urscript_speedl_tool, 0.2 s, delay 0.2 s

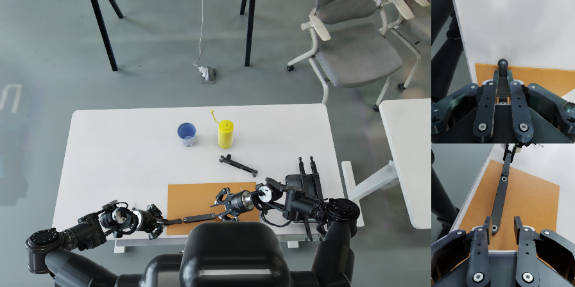R -9 1180 243, -69 72 -7, -30 -20 93, 34. L -210 1243 207, 49 87 8, -15 0 99, 14. Camera 1272, -1 91 41, 100 1 0

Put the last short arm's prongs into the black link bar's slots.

speedl(in_tool([-0.019, -0.004, 0.021, 0.05, -0.06, 0.23]), a=5) # right
rq_move(152) # right
speedl(in_tool([0.000, -0.003, 0.002, 0.01, 0.00, -0.01]), a=5) # left
rq_move(255) # left
